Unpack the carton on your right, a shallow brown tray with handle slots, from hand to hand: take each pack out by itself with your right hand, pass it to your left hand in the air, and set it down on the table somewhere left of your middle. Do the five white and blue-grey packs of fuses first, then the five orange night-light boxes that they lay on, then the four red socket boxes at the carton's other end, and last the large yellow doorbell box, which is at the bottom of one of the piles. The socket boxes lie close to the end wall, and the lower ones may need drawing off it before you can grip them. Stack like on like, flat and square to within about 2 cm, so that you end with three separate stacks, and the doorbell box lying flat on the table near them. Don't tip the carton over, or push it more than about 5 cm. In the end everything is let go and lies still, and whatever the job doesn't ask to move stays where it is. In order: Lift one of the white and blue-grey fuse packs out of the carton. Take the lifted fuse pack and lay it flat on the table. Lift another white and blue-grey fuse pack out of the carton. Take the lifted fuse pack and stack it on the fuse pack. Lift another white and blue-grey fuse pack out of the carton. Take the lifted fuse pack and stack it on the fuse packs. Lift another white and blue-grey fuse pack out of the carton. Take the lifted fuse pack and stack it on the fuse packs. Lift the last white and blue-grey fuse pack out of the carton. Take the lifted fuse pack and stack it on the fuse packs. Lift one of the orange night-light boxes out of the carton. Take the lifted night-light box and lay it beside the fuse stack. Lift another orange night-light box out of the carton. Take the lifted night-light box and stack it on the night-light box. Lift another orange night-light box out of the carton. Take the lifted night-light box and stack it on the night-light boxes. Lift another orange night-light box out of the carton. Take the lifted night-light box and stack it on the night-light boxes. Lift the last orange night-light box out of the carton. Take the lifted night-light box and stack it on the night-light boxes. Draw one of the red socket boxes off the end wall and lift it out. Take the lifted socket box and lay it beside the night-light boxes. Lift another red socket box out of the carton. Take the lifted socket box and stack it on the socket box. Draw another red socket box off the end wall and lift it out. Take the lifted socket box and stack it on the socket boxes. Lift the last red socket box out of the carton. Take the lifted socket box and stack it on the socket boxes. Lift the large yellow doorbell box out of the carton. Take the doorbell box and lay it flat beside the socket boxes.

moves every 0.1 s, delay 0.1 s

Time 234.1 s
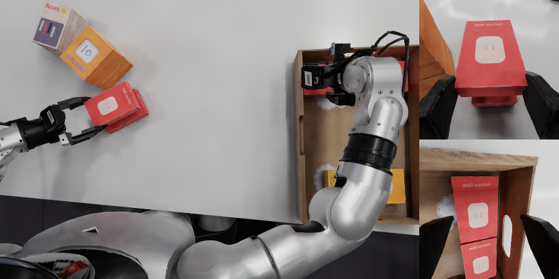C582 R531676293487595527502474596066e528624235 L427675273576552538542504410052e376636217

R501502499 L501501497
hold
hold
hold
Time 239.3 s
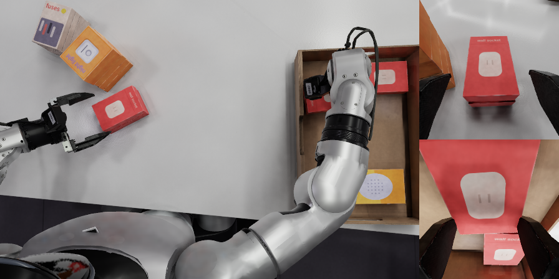C582 R544688285524597498497503600053e524626242 L427673272577552537541504409076e376636218

R500487499 L531445513511506508500
R500475499 L537458515513508510500
R499457501504501500490 L539479516513508513500
R496445504508500501490 L538494515513508515500
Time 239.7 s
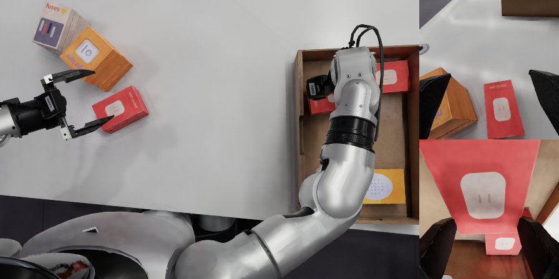C582 R545682284526597497497504600053e526624240 L438654278575553539532522408076e375630227

R485446514516499503490 L537504516514507516500
R474456520520499504490 L536505517515507517500
R455469536527498506490e505489492 L536504518515507517500
R442476547532497507490e500498501 L535503520516507517500
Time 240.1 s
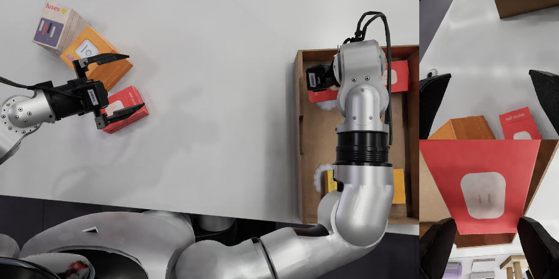C582 R541666289525596514496486599053e530618235 L453653284571558540515543411076e383631243

R430485545532496511490 L535504520516507516500
R425490539531496514490 L534503520516506515500
R424494523526497520490 L528502518514505513500
R425496510523497524490 L521501517512503511500
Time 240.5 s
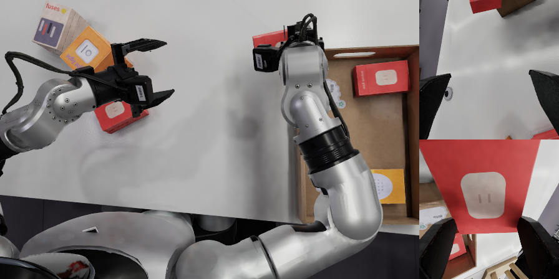C582 R516663304510588547496453588053e529621236 L466653290565562543496560420076e395628254

R435498498516498524490 L514503515508501507500
R441498493511499522490 L511504512505500504500
R462496495506501514490 L512507513503500501500
R477497496503501508490 L515508515503500500500
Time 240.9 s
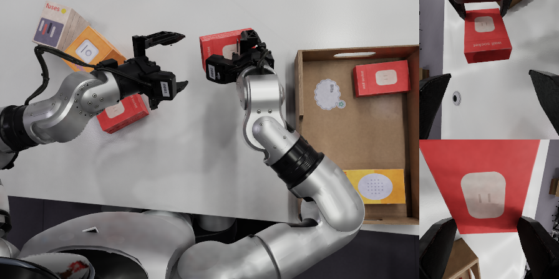C582 R493664304488579560508440580053e526630236 L471656293561564546489565424076e402627258

R491496500502501503490 L515507515503500500500
R495497501 L511505514503499500500
R498497502 L506500511503499500500
R498496502 L504497508503500499500
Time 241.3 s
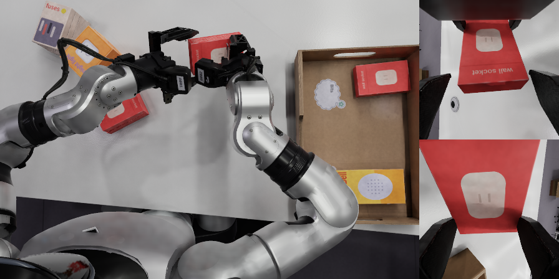C582 R489664303485578561512440579053e525632236 L475660296561565546489565424076e406628259

R498496502 L502494505503500499500
R498496502 L503493504503500499500
R498496502 L502494503
R499497501 L502494503
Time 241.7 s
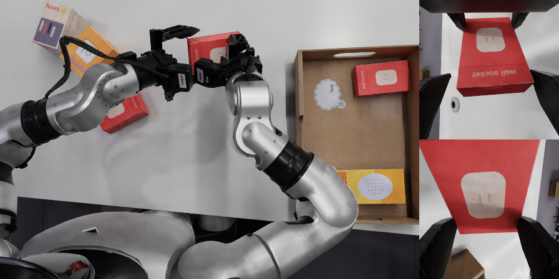C582 R489663303485577562511439579053e525632236 L475661297561564547489565425076e407628259

L501495503
L501496502
L501497501
hold
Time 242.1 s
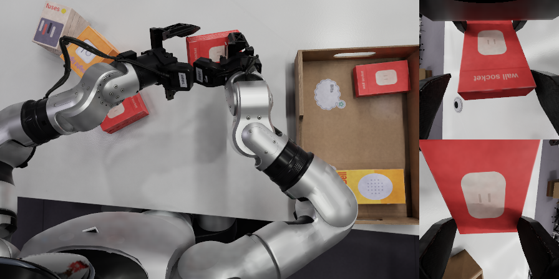C582 R489662303484577562511439578052e525632236 L476660298561563548489566426076e407628259

hold
hold
hold
L500500500500500500463
L500500500500500500463
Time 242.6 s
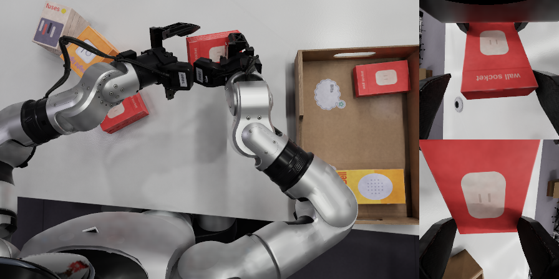C582 R489662303485576563512438578052e525632236 L476659298561563548489566426070e407628259

L500499500500500500476
R499503498 L500499501500500500481
R499503498 L500499501500500500481
R499503499 L500499501500500500481
R499502499
R499502499
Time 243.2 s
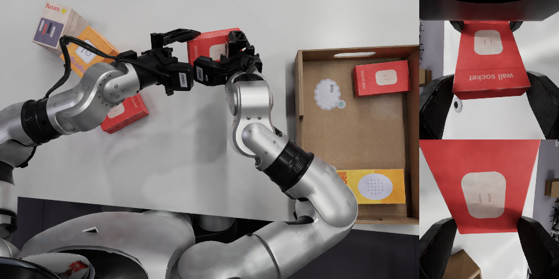C582 R489662304485576564512437577052e525632236 L476660298561563547489566426059e407628259

hold
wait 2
R500501499499500500514 L499499500
R501501499499500500513
R508503501499500500509 L493497498500499499490
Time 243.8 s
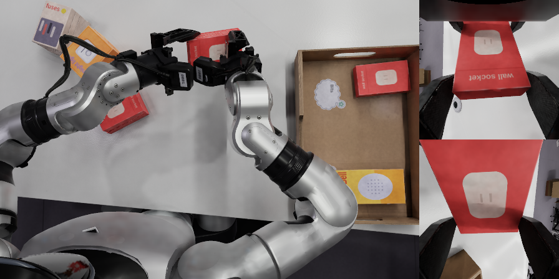C582 R489662304485576563511438578060e525632236 L476660298561564547489566426059e407628259

R515503505 L487496495499499498490
R525503506501503502500 L473496489494497494490
R532503507501505503500 L463498484489494491490
R537498509505511512500 L450499475483490486490
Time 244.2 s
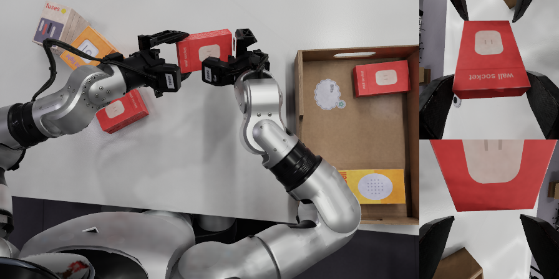C582 R493665303484578561512440579064e526632234 L469658297562562548494565424059e401629256

R537490514509516521500 L450501463477491482490
R540488515512526533500 L444502461475489480490
R542484517515532540500 L446501461475489478490
R543484516516537545500 L447508462477490478490
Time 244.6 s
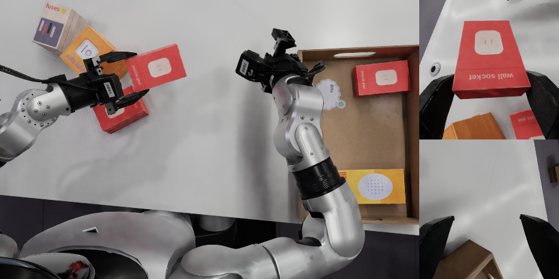C582 R505666306478569569544444570064e527636226 L449660287565562544519542412059e384632241

R547483516517539546500 L449515465478490477490
R549485512516540546500 L458520472482492480490
R550488507514540545500 L464521480486493483490
R550492498511543540500 L479517486491497489490
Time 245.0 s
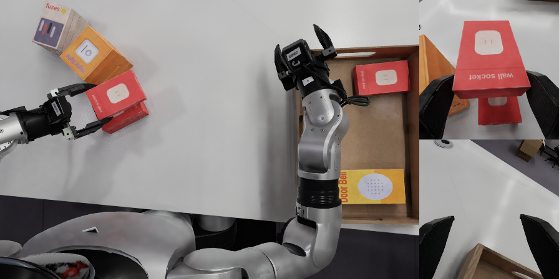C582 R519662312482544588592475531064e521647221 L431666276573556540539513409059e374632221

R551494491507546536500 L487515489493499494490
R549496483501550530500 L497509491495501497490
R548496480497553526500 L500508490495501498490
R547495477494554522500 L502507490495501498490
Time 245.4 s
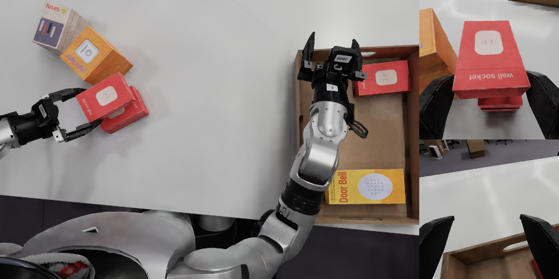C582 R538661310519536591595517473064e511654224 L427668275575553540543508410059e374633218

R546498475492555522500 L502507490495501498490
R544502474490554521500 L502507490496501498490
R541509472488553522500 L501507490496502499490
R535519474489544518500 L502504492496502499490
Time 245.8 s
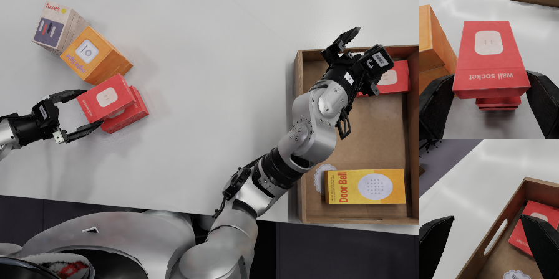C582 R555660302558553562551536422064e500652239 L427669274575553539543506410059e374633217

R527527479491536515500 L501503495
R516529487494522508500 L500502497
R509524495497512502500
R504513499499504498500
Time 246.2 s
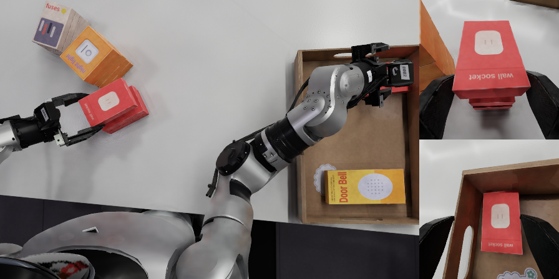C582 R564671293565569531509533406064e498646248 L427669273576553537542503409059e374633217

R502505502
R500497504
R500494504
R500493504
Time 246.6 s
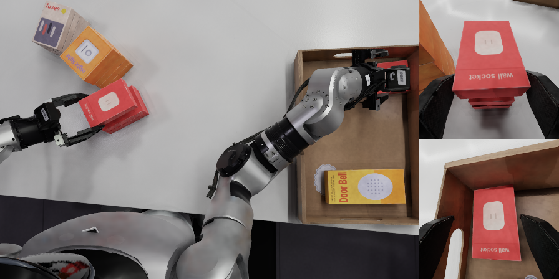C582 R565676292566570528506533406064e498646247 L427670272576553537542503409059e374633217

R500493504
R500493504
R500493503
R500494502
R501495501
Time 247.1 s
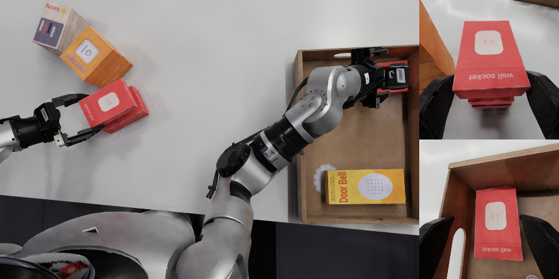C582 R564675293567569529508532406064e498646247 L427670272576553537542503409059e374633217

R500498501
hold
hold
R501500500500500503500 L500501500
R501502500499499506500 L500502500500500499490
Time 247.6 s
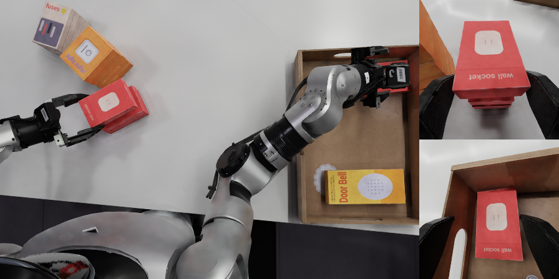C582 R565674293567568529508532406064e499646248 L427670272576553537542503409059e374633217

R500509500499496515500 L500505500498501497490
R499516500498494522500 L500508500498501496490
R496523501498494522500 L500512501498501497490
R495526500499495518500 L500513501500501498490
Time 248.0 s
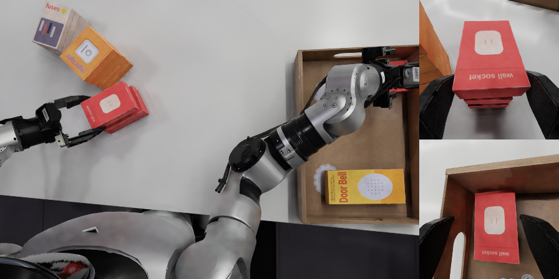C582 R567675293556578529506531405064e504642249 L427672272578552535541498409059e375635217

R492526501499497511500 L500513502
R495520502499499506500 L500512502
R497515500497500502500 L500508501
R499512498494500501500 L500505501
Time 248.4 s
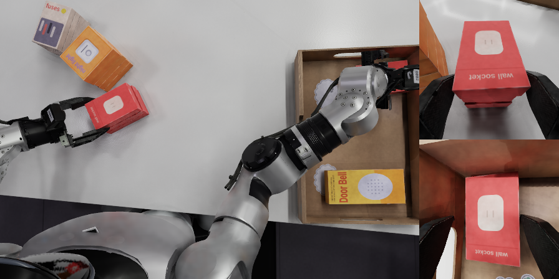C582 R565683293545584529506530405064e508640249 L427676272579550534541497409059e377638217

R499508498493500500500 L500502501
R500507498493500500500 L500502501
R499505499495500500500
R499504499
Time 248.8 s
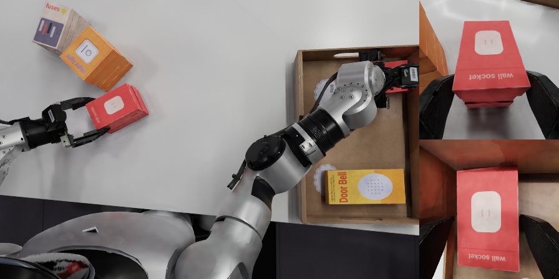C582 R564686292545586523506523403064e509638249 L427676272580550534541497409059e377638217

R499502498
R500500496
R500500493
R499502489
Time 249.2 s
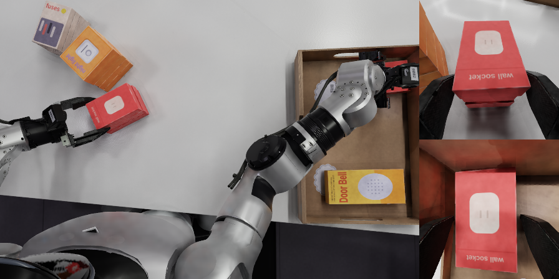C582 R565685292546586522507522403064e509638249 L427676272580550534540498409059e377638217

R499503490
R500503491
R498504495
R497504497498501502500
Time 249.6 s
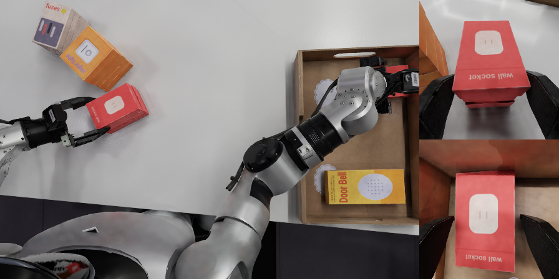C582 R565685290546586522507522403064e508640248 L427676272579550534540498409059e377638218

R494504499494501502500
R491504499490501501500
R488504499487500500500
R489502499487500499500
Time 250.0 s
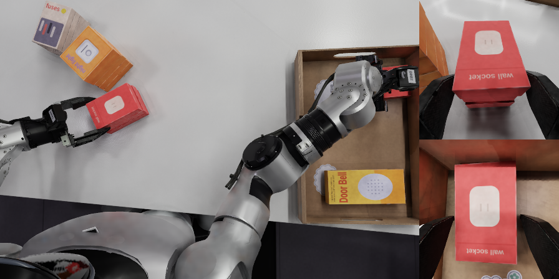C582 R563685289545588516506515401064e508638250 L427677272579550534540498409059e377638218

R491503499490500500500
R495502498493500500500
R498502498496500500500
R498501500
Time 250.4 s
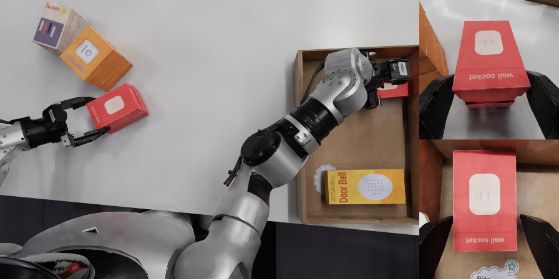C582 R561686289546588507507504400064e508636252 L427677272579550534540498409059e377638218

hold
hold
hold
hold
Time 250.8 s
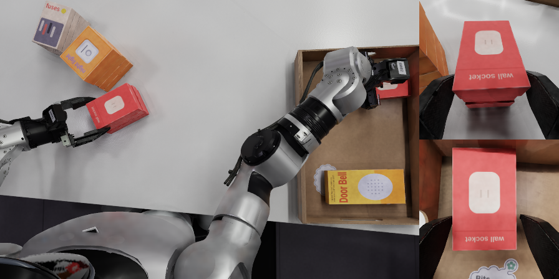C582 R560686289546588506507503400064e508635252 L427677272579550534540498409059e377638218

R500500500500500501475 L500500500499500500520
R500500500500500500475 L500500500500500500520
R500501500500500500483 L501499500500500500515
R500501500501501500483
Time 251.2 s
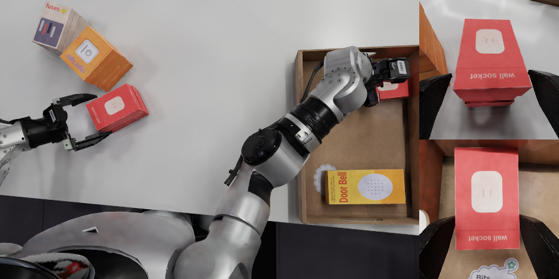C582 R560686289546589506507503400058e508635252 L427677272579551534540498409075e377638218

R500501500500500500483
hold
hold
R500495499 L500495500
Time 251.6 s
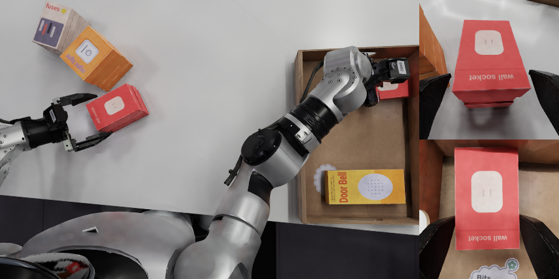C582 R560686289546589506507503400058e508635252 L428677272580550534540498408076e377638218

R500490499 L499491500
R501471500502500500490 L501475501501501500500
R500456501504500500490 L503460502501501500500
R497447504507499500490 L510448505503502502500
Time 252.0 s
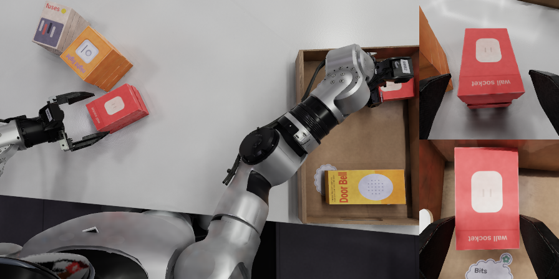C582 R561680288547588505507502400058e507635253 L427672272579552533539499408076e376635218

R495447504509497499490 L516441508506502503500
R487462509512487494490 L522452510508504505500
R480474514514479489490 L524466511509504507500
R470484522516468482490 L525484512509505508500
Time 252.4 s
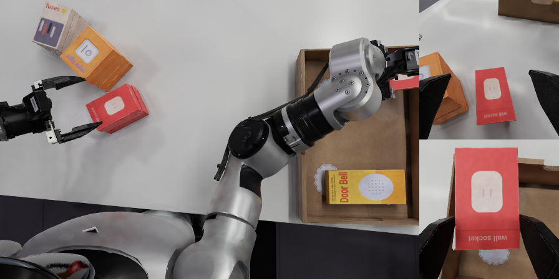C582 R558665290549586517513512402058e503635254 L433654276578553535535510407076e373628223

R466484527518462478490 L525497511508504509500
R461485530519457475490 L524504513509504510500
R456484534520454474490 L523506514510504511500
R452484536520453475490 L522506514510504511500
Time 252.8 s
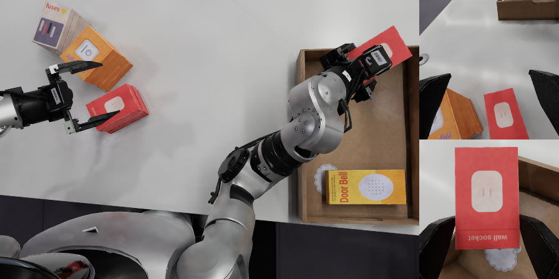C582 R549663298553567552556518419058e500649243 L442651280575555536526524407076e377629233

R450483536521454475490 L522506514510504510500
R450484531520454476490 L522505513511504510500
R451487526520455476490 L522504514511504510500
R455489516518456476490 L522503513512504511500
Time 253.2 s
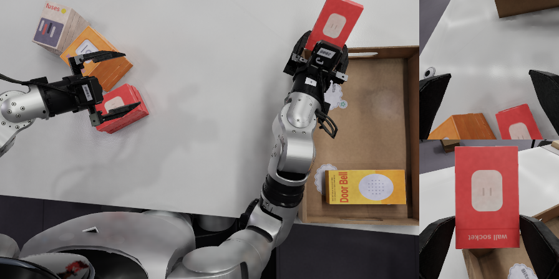C582 R531659310528540587594508466058e508655225 L451652284572559538516539409076e382630242

R457493508515456476490 L522503513512504511500
R460494498511456475490 L522503512512504510500
R461496493509456475490 L523502513512504510500
R462499488507456475490 L522502514512503510500
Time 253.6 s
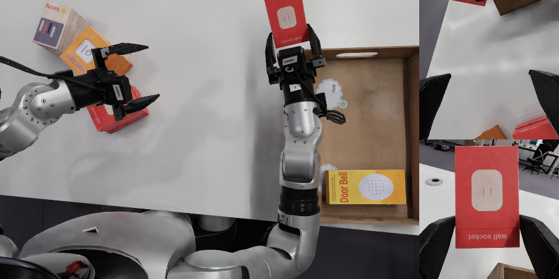C582 R512657312483524596596481521058e516651218 L459653287568561541504552415076e389629250

R464500487506457475490 L523501514512504510500
R465498487506457475490 L520501513511503509500
R465498486506457475490 L518500512511503508500
R468501486505460476490 L512501511508501506500
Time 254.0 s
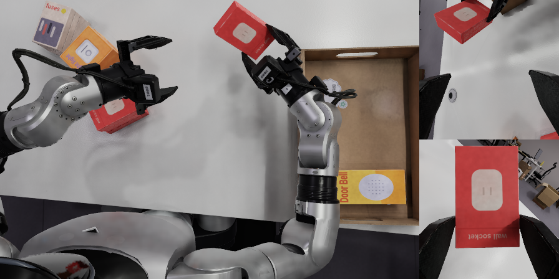C582 R496657307442530576561454565058e521645223 L467653291564563544493562422076e397627256

R472502487505462477490 L509500509506500504500
R481502490503472483490 L509503511504499502500
R489502492502481488490 L511505512503499501500
R497500496501491495490 L514508514
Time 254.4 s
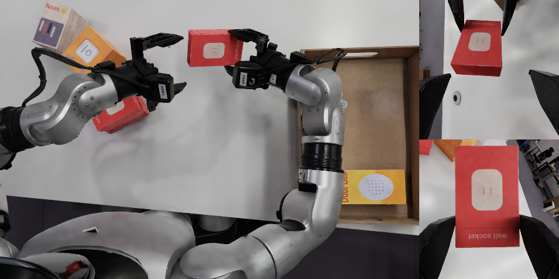C582 R484659301424545546514441580058e521641233 L470656293561564546489565425076e401626258

R501496500502497499490 L516508515
R504494503 L513505513503500500500
R503493503502502502490 L508502511503500500500
R503493504502502502490 L504498508503500500500
